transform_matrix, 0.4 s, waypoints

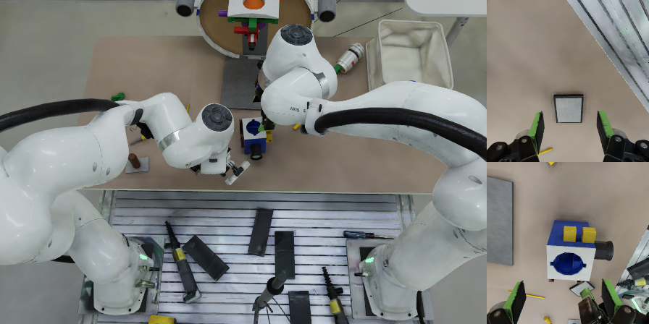R 366 -5 159, 0 18 -98, -98 -19 -4, 87. L 270 151 52, 14 16 -98, -77 63 0, 65. Camera -245 18 1165, 42 2 -91, 2 -100 -1
right matrix: 0.192 -0.981 0.005 0.366 -0.965 -0.188 0.181 -0.005 -0.177 -0.040 -0.983 0.159; gripper: 0.087
left matrix: -0.618 -0.775 0.136 0.270 -0.758 0.632 0.160 0.151 -0.209 -0.004 -0.978 0.052; gripper: 0.065

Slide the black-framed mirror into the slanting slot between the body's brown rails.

right matrix: 0.100 -0.995 -0.017 0.357 -0.973 -0.102 0.205 0.002 -0.206 -0.004 -0.979 0.129
left matrix: -0.619 -0.774 0.136 0.270 -0.757 0.633 0.159 0.151 -0.209 -0.005 -0.978 0.052; gripper: 0.063
